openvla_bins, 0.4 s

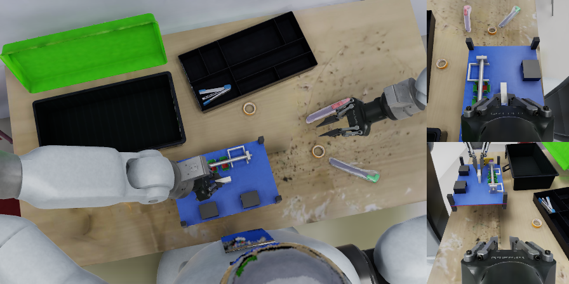R 263 -28 1209, -71 29 65, -18 -96 23, 21. L 21 96 1205, 50 9 86, 25 94 -25, 11. Camera 1343, 0 -20 -98

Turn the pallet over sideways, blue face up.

129 128 129 132 129 124 51 128 143 178 136 128 135 0
